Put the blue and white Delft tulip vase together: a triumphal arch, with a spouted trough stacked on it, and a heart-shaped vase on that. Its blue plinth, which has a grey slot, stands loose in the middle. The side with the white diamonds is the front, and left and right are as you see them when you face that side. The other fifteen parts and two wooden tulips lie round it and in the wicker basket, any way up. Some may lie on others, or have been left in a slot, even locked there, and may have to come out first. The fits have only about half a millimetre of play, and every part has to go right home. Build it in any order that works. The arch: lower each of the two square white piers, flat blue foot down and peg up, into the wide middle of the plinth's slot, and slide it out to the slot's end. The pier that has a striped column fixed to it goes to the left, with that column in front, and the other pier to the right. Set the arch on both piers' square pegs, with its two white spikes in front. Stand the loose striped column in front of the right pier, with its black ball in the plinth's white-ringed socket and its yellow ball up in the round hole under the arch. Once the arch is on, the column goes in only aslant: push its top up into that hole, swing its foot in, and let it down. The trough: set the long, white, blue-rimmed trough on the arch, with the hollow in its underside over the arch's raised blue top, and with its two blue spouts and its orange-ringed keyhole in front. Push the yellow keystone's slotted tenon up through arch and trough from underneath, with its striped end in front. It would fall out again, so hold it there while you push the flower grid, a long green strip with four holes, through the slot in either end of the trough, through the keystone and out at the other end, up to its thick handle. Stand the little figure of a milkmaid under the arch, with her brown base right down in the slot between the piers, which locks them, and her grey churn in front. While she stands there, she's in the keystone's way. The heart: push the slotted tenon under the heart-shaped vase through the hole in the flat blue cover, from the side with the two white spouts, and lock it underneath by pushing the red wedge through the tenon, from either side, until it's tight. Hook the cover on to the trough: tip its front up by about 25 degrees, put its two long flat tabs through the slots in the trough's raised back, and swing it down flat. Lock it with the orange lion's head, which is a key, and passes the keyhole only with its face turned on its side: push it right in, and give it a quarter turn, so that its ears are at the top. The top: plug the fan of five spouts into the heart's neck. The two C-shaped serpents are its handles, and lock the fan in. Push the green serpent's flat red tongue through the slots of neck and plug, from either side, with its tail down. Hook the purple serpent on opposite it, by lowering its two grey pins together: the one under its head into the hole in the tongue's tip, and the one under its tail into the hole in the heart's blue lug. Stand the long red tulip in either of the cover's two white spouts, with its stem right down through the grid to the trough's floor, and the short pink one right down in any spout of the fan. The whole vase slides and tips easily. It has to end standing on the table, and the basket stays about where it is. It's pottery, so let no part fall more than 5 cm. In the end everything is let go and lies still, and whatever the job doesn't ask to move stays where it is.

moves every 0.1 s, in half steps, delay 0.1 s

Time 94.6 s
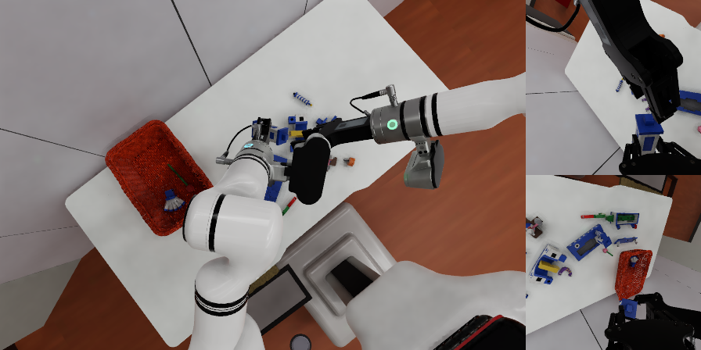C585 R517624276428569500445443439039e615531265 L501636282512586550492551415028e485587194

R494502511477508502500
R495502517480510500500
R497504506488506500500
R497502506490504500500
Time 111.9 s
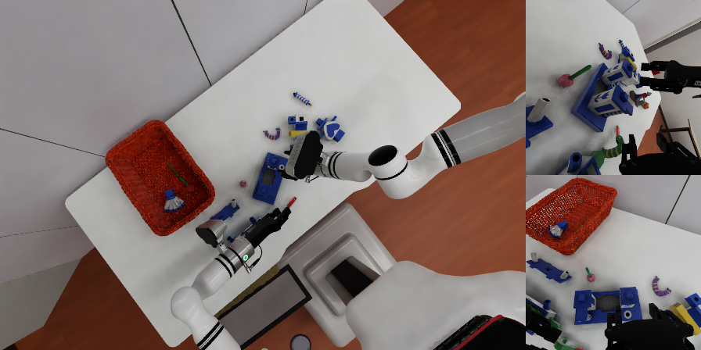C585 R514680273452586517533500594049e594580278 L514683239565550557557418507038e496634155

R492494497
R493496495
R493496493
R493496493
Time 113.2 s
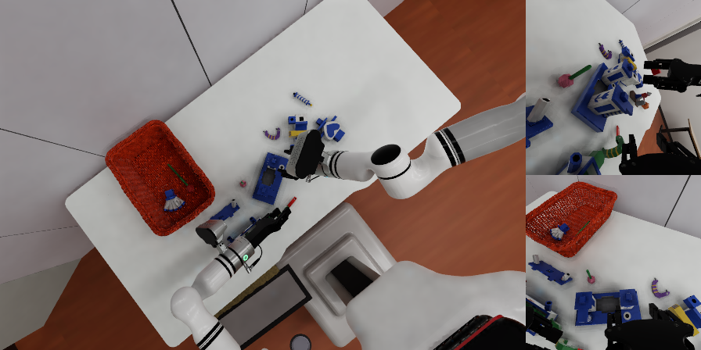C585 R514679273452586516533500594049e596580278 L514683239565550557557418507038e496634155

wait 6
R518508522501490506476
R537518541502480513476
R544522547501488508486
R541518542501488508500
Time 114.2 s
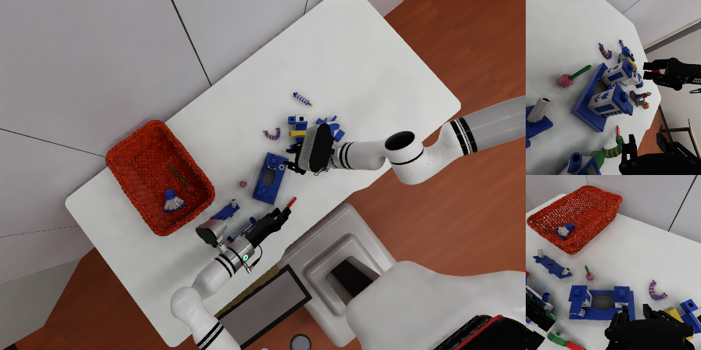C585 R517681277446583512524501597027e604581281 L514683239565550557557418507038e496634155

R541518546502482513500
R542520546501488508500
R537516543500486510500
R533514541502484513500
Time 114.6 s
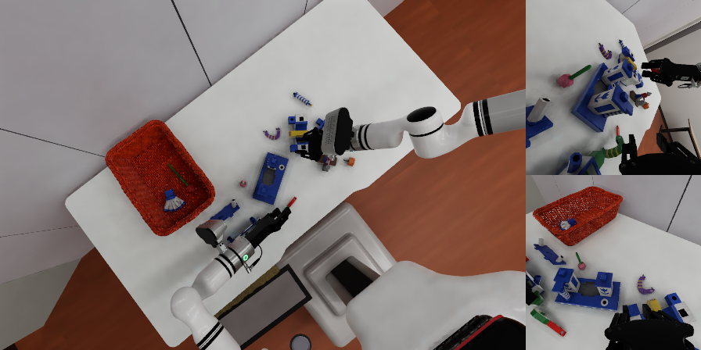C585 R525685285438579505511502599026e613581282 L514683239565550557557418507038e496634155

R537516543503488509500
R519508520499492506500e496498499
R513506517501494504500
R511506516501492506500
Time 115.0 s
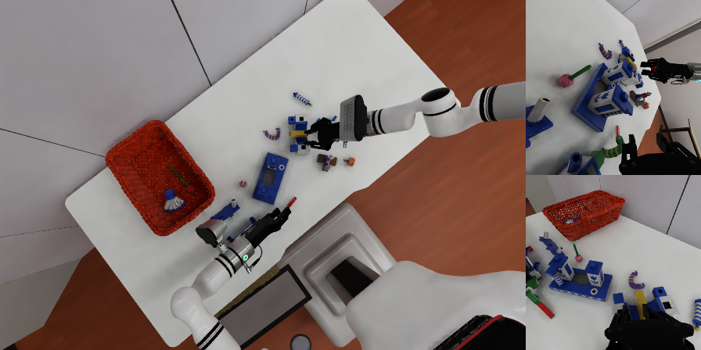C585 R531687292434575501503501600026e614581282 L514683239565550557557418507038e496634155

R520512516501492504500
R516510511499494504500
R511508506499494504500
R511510506
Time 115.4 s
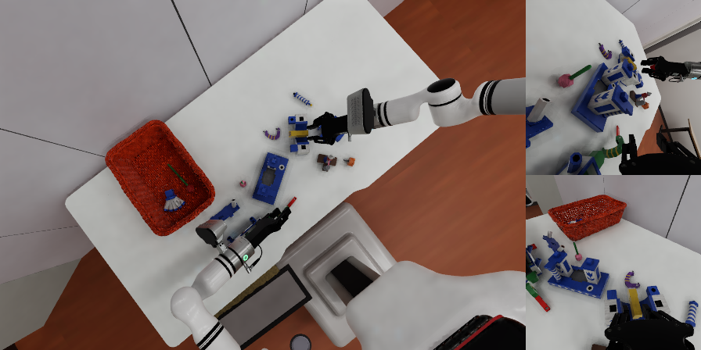C585 R533688295431572498498500600026e615582282 L514683239565550557557418507038e496634155

R511510506500496502500
R511508506500496502500
R511510506500496502500
R506508501
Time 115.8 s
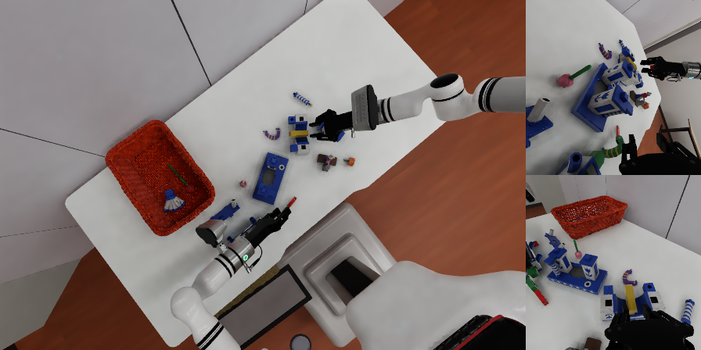C585 R535688298429571496495500600026e615584282 L514683239565550557557418507038e496634155

R505506497
R501504494
R503504496
R502504498
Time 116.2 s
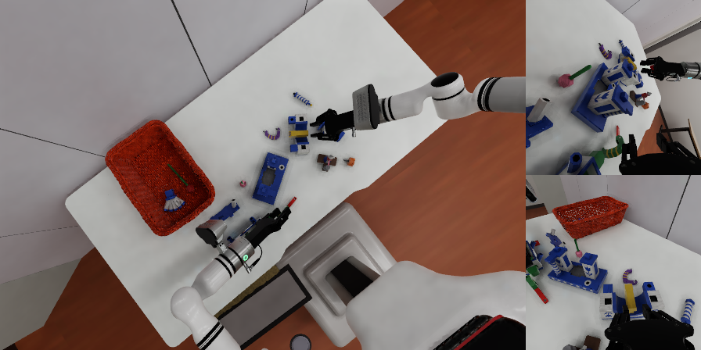C585 R536689298429570496494500600026e615586282 L514683239565550557557418507038e496634155

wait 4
R491512496
R482520497502500498500
R483522495
R484514497
R488508498
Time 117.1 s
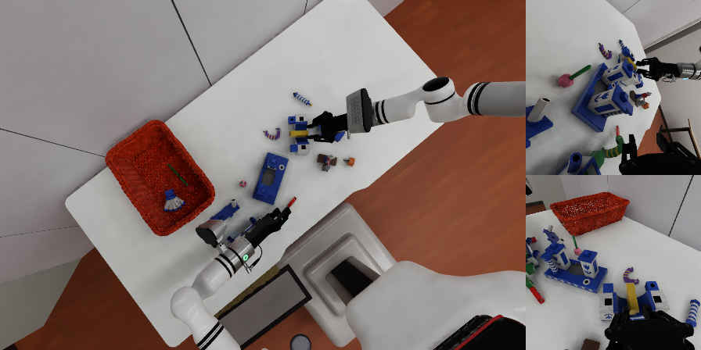C585 R533693297430571496494499600026e613589281 L514683239565550557557418507038e496634155

R490508498
R490510500
R488510498
R487510496
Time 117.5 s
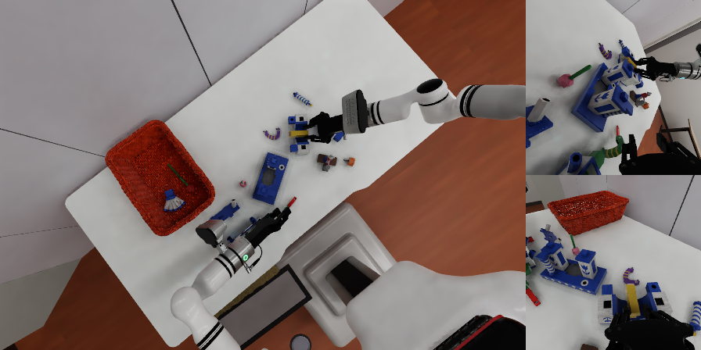C585 R531695297430571497494499600026e611591280 L514683239565550557557418507038e496634155

R491508496
R494504497
hold
hold
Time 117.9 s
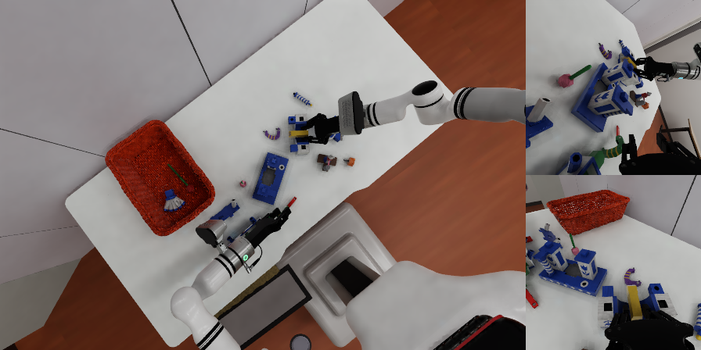C585 R530696297430571497494499600026e609592280 L514683239565550557557418507038e496634155

hold
R498500500500500498475
R500500500500500498475
R500498500500500500484
